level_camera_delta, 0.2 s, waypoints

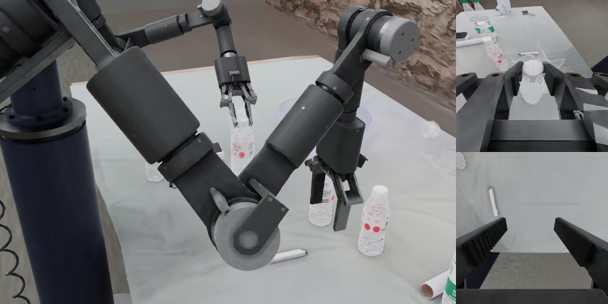R 173 523 715, -3 100 -1, 34 0 -94, 74. L 36 561 1187, 17 57 -80, -98 1 -20, 32. Camera 784, 0 48 88, 100 0 0

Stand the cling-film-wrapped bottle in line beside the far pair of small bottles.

R500500500 L501498501500500500468
